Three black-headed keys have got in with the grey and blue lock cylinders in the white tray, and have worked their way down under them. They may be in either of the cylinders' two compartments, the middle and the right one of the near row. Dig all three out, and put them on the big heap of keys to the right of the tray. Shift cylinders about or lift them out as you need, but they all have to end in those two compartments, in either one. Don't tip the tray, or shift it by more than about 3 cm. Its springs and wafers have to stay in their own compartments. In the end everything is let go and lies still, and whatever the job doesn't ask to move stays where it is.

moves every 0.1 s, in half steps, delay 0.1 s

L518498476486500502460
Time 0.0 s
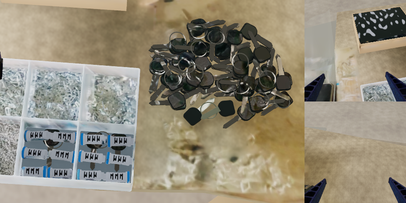C574 R586677347483556581598498521104e598656230 L448683328513561578598503481103e433675223

L537498450471502504460
L554486440465504505460e484482580
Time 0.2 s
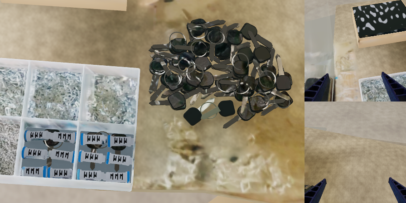C574 R586677347483556581598498521104e598656230 L451684322512570570598502481071e433674228

L554488436463502506460e348416620
L557488437462506508460
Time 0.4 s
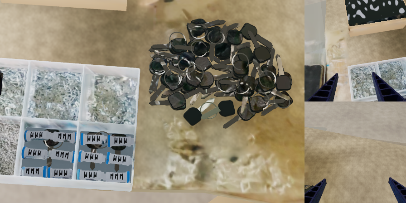C574 R586677347483556581598498521104e598656230 L456683318513576563598500481051e429671234

L551504420453506513469e330302661
L553514403450494516485e416310657
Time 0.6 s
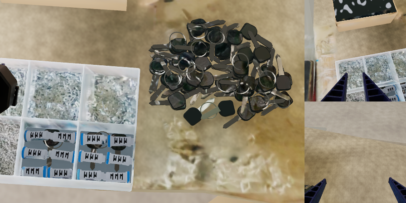C574 R586677347483556581598498521104e598656230 L463682312515583554597497478022e414660246

L551516400453484517495e492342638
L563518403458482515500e547390613
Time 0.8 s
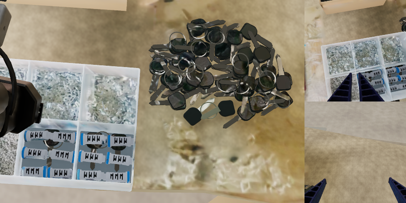C574 R586677347483556581598498521104e598656230 L469683303511591540598496481013e407645260

L571516419466486511500
L567516434473490508500
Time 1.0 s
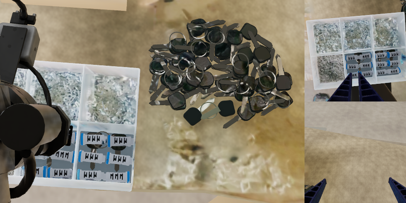C574 R586677347483556581598498521104e598656230 L478686290504597523599498490012e415634272

L556514444478490505500e565480536
L529508472488494503500e533484520
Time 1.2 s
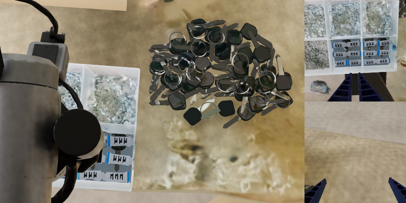C574 R586677347483556581598498521104e598656230 L484687284501599515600500494012e421633276

L508502494
hold
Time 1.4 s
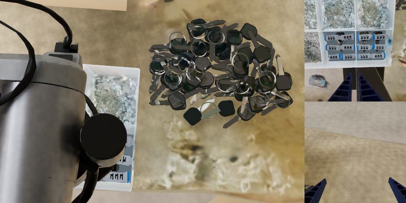C574 R586677347483556581598498521104e598656230 L485687283501599514600500495012e423632277

hold
hold
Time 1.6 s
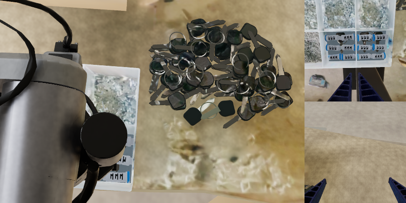C574 R586677347483556581598498521104e598656230 L485687283501599514600500495012e423632277

L488518512496500500513
L479536525489502501513
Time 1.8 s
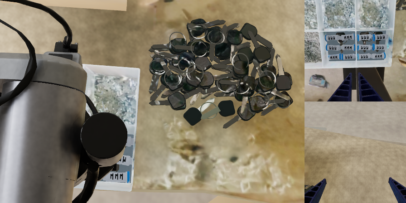C574 R586677347483556581598498521104e598656230 L485688284502599513600499493017e422632277

L467550535486500502508e469484494
L466554535484498503500e472478497
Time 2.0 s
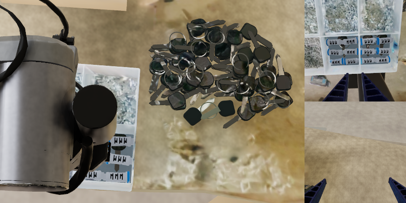C574 R586677347483556581598498521104e598656230 L482694287502600507600499493024e419631276

L467552535488498503500
L475552527490498502500
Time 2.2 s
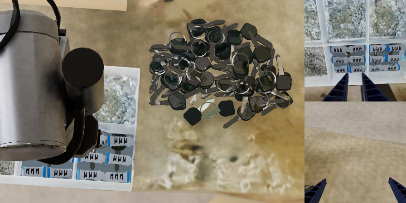C574 R586677347483556581598498521104e598656230 L480697290501600504600500493024e417630276

L484550514494498501500
L493544503e499502498
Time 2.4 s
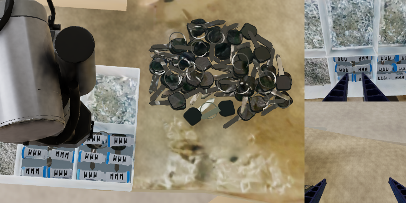C574 R586677347483556581598498521104e598656230 L477704293500600501600500494024e417631275

L498536496e501496502
L496528502
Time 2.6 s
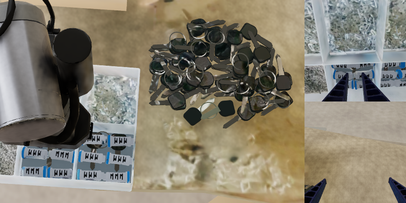C574 R586677347483556581598498521104e598656230 L478707293501600500600499493024e417631275

L498514495
L500506485
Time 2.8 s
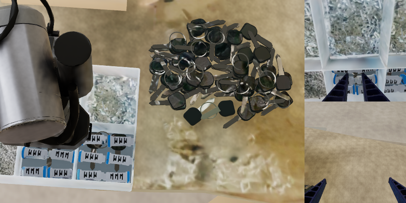C574 R586677347483556581598498521104e598656230 L477709293500600500600500494024e417631275

L498504481
L496504482
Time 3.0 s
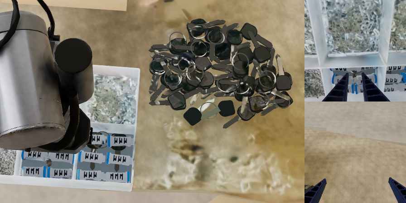C574 R586677347483556581598498521104e598656230 L477709291500600500600500494024e416632275

L497504484
L499504487
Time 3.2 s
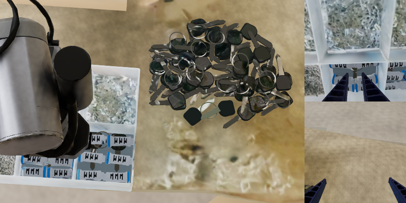C574 R586677347483556581598498521104e598656230 L477710290500600500600500494024e416632274

L497508493498502501487
L498510496498500501487e502494504
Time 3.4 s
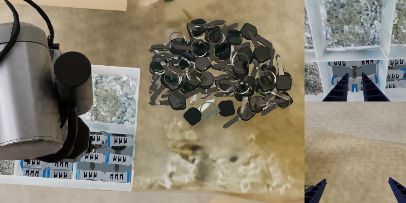C574 R586677347483556581598498521104e598656230 L477710289500600500600500493022e416632274

L499508498500500500492e502492504
hold
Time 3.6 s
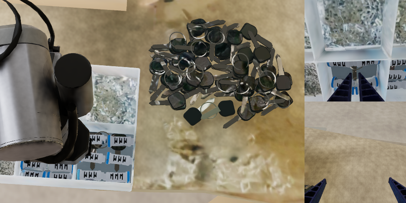C574 R586677347483556581598498521104e598656230 L477711289500600500600500493013e416632274

hold
hold
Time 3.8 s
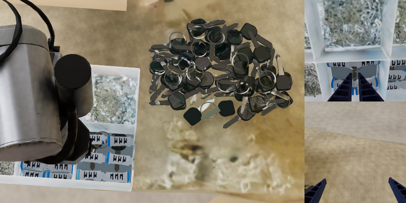C574 R586677347483556581598498521104e598656230 L477711289500600500600500493012e416631274

hold
L498500501501500502487
L498500501501500502487
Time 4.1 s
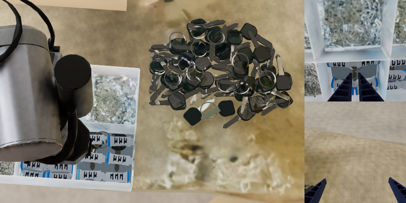C574 R586677347483556581598498521104e598656230 L477711289500600500600500493005e416631274

L499500498500500500495
L499500498500500500495
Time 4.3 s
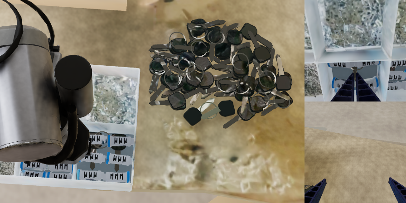C574 R586677347483556581598498521104e598656230 L477711289500600500600500493005e416631275

L500500500500500500495
L501496502489500501495
L500490504478500501495
L501482506464498503495
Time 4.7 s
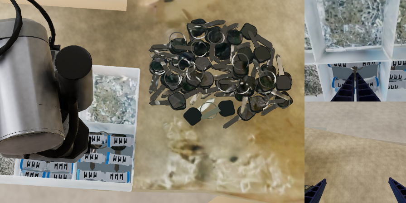C574 R586677347483556581598498521104e598656230 L477710288500600495600500492005e417631275

L502476510455498503495
L504472514452496502495
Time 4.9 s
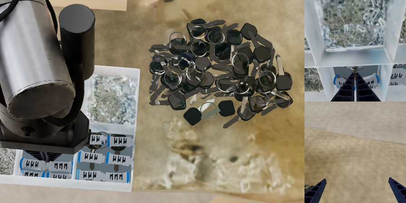C574 R586677347483556581598498521104e598656230 L476709288498598480600500492005e422631277

L503472512453496504495
L503478503467496504495e562478520
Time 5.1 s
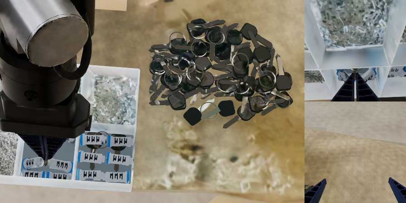C574 R586677347483556581598498521104e598656230 L476706288497593462600500491005e429630280

L501484493478496501495e534476513
L497484488494498501495
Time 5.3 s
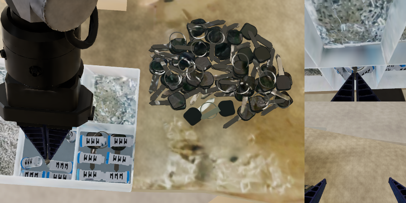C574 R586677347483556581598498521104e598656230 L477704287497587451600500493005e434628282

L499482483503498501495
L500468487517500499495
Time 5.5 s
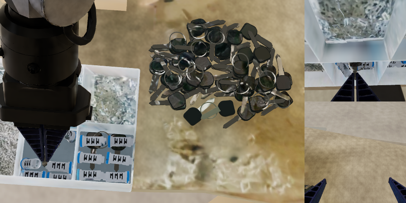C574 R586677347483556581598498521104e598656230 L476702286496587451600501494005e433627282

L503456492529502496495e437442498
L505450498533504496495e442432498
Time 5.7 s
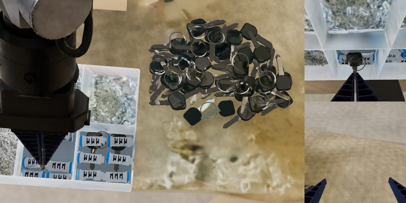C574 R586677347483556581598498521104e598656230 L476698285498592460600500495005e427622281

L502452499534504498495
L502474499519504498495
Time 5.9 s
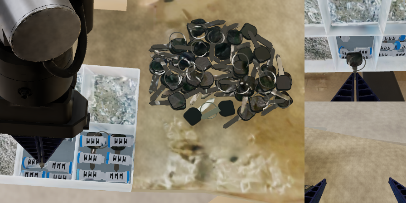C574 R586677347483556581598498521104e598656230 L476693285497596472600501495005e422616281

L504490500505504498495
L505498502
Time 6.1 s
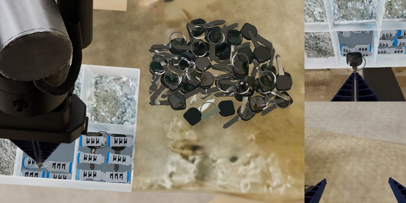C574 R586677347483556581598498521104e598656230 L476692285498596474600501493005e420615281

L503498501
L503498501
L503498501
L503498501
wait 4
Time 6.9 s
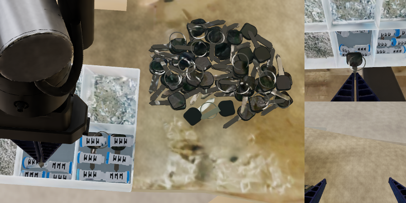C574 R586677347483556581598498521104e598656230 L477692285498597474600500493005e421615281

L526500514506498495495
L551500530511498491495
L587498546518500487495
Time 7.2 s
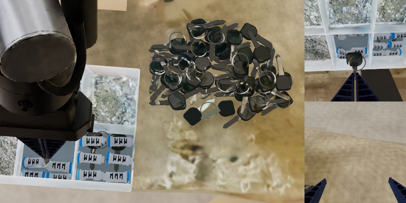C574 R586677347483556581598498521104e598656230 L482692288501598478600497494005e423615282

L608500558524498485495
L620498562526498479495
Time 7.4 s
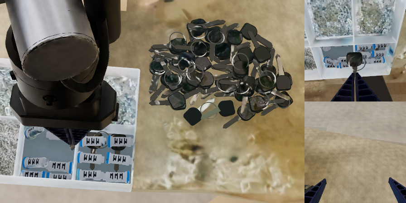C574 R586677347483556581598498521104e598656230 L493692294507599487599492494005e428615283

L617500563526498479495
L617500563525498482495
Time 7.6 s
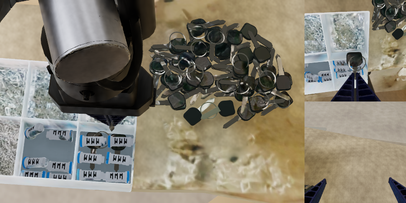C574 R586677347483556581598498521104e598656230 L505692301515599497599485493005e435616284

L619500562525496482495e572526503
L602510555523496483495e560532497
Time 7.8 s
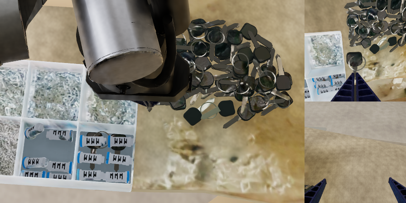C574 R586677347483556581598498521104e598656230 L518692308521598507598480492005e442618285

L588520543519498485495
L561540532509498491495
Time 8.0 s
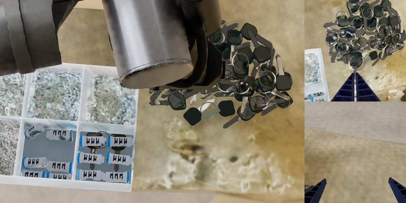C574 R586677347483556581598498521104e598656230 L528693313527595515596474491005e447621284

L545552521502498495495
L529560520
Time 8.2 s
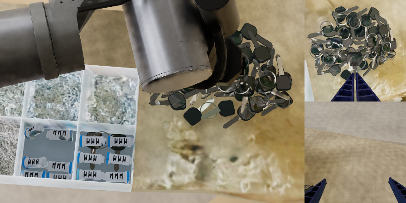C574 R586677347483556581598498521104e598656230 L533698316530594516595472491005e452623283

L524562513502500499495
L508540507500500500514
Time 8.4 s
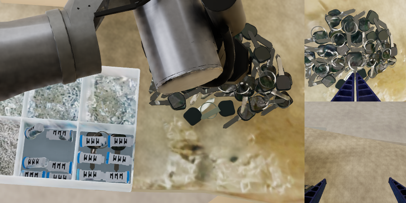C574 R586677347483556581598498521104e598656230 L536702317530594517595471490005e455625283

L498518501498498501507
L498506501
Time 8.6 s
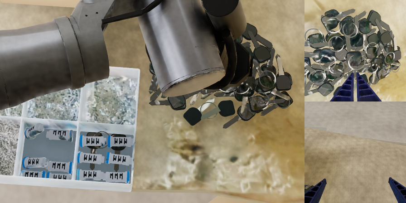C574 R586677347483556581598498521104e598656230 L536705318530594517595471491014e457627282

L499504498
L499504498
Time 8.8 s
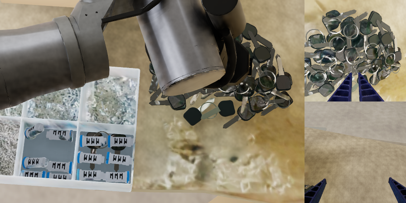C574 R586677347483556581598498521104e598656230 L536705318530594517595471491012e457627282

L499504498
L499504498
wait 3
L488478492
L477454488499500503500
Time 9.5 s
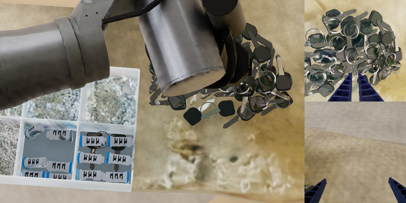C574 R586677347483556581598498521104e598656230 L535705317530594517595471492012e455626282

L463434477498502505500
L456426465498502505500
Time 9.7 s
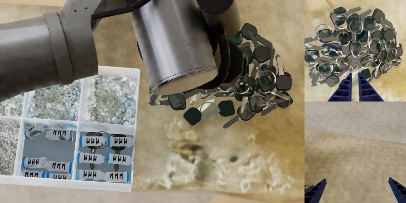C574 R586677347483556581598498521104e598656230 L532700316528595516596473492012e452624283

L433452445499502512500
L420478426499502518500
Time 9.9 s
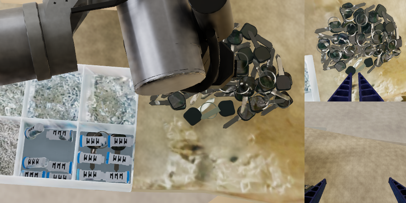C574 R586677347483556581598498521104e598656230 L524693310524596515597477493012e445620284

L411496415500502520500
L408502414500502520500e447508494
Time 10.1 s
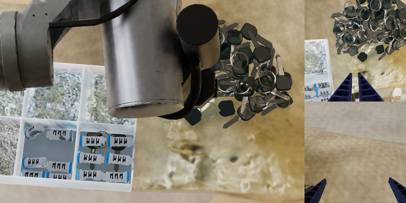C574 R586677347483556581598498521104e598656230 L515692302517597515598484493012e440619284

L408506414498502521500e455514492
L415504415498500519500
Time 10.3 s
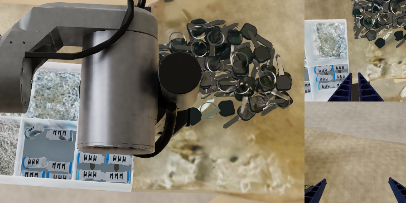C574 R586677347483556581598498521104e598656230 L505693293509599514599492494012e435619284

L431502435500500515500
L448504449499502512500
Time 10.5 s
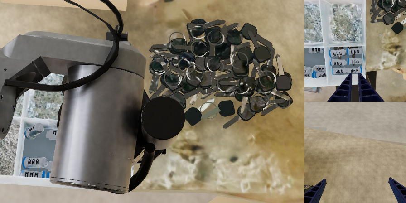C574 R586677347483556581598498521104e598656230 L498693286503599514600498494012e432620283

L472502473498502505500
L490500492
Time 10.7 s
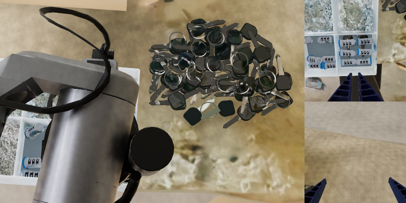C574 R586677347483556581598498521104e598656230 L494694283501599514600500494012e430619283

hold
hold
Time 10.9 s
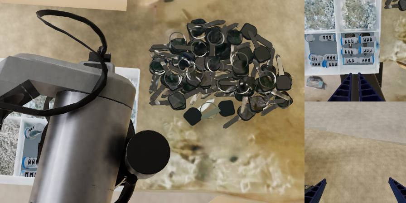C574 R586677347483556581598498521104e598656230 L494694283501599514600500494012e430619283

hold
L505502502499530503509
L512506508497560503509
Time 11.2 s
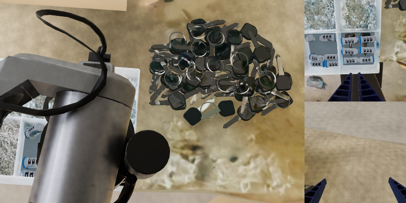C574 R586677347483556581598498521104e598656230 L494694283501599513599501484015e430619283

L515506513496566506505
L512506512496566506500
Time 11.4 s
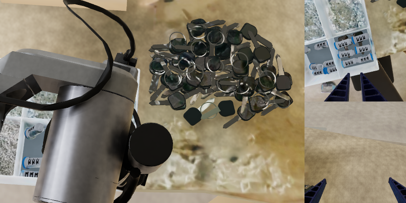C574 R586677347483556581598498521104e598656230 L496695284502599511591502459020e431618283

L515506513497566503500
L514506511495566504500
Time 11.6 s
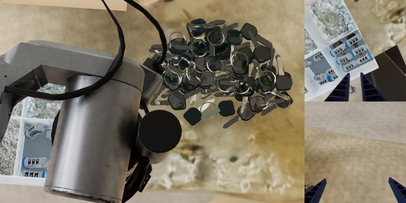C574 R586677347483556581598498521104e598656230 L497695285504600509578503437020e433618284

L514506511496566506500
L513506514498566505500
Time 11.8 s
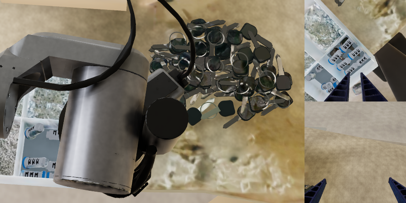C574 R586677347483556581598498521104e598656230 L498696286503600506559503419020e435617284

L511508510498566505500
L510508508496566506500
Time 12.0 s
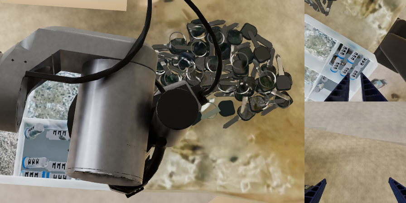C574 R586677347483556581598498521104e598656230 L499697286503600505543503410020e436617284

L510524508496566506500e522520499
L509538511495564504500e521530497
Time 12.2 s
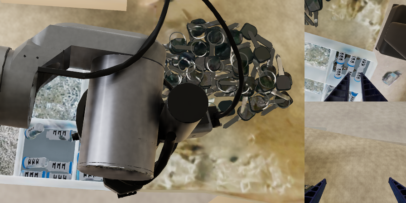C574 R586677347483556581598498521104e598656230 L501699288501600503512502401020e439618285

L503544503495542504500
L501540502499522503500
